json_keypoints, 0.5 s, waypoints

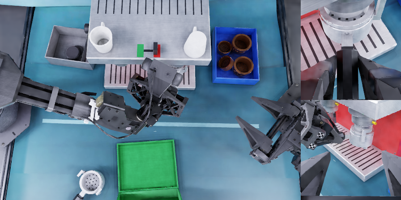R -26 -217 202, 64 76 -8, 76 -65 1, 55. L 76 -33 99, 68 -34 -64, -45 -89 0, 20. Camera -173 -2 801, 27 1 -96, 2 -100 -1
{"right": {"points": [-103.0, -308.3, 211.7, -54.3, -192.9, 201.7, 2.8, -241.2, 202.7]}, "left": {"points": [-5.7, 8.6, 176.1, 67.1, -50.8, 98.8, 85.2, -14.7, 98.6]}}

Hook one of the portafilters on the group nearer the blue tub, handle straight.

{"right": {"points": [-103.0, -308.4, 211.6, -54.5, -192.8, 201.7, 3.0, -241.3, 202.6]}, "left": {"points": [-3.7, 8.0, 179.4, 73.5, -42.5, 102.0, 82.6, -24.5, 102.0]}}
